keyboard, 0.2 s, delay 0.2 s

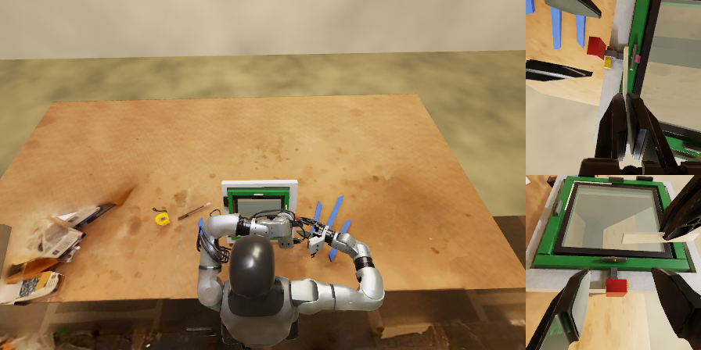R 143 851 328, -85 26 46, -2 -89 46, 56. L 91 803 344, 21 81 55, -97 22 4, 2. Camera 1034, 0 84 55, 100 0 0

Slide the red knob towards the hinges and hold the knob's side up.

R> d1 f8 w14 q2 j1 L> a1 f6 w12 i1 j1 x2
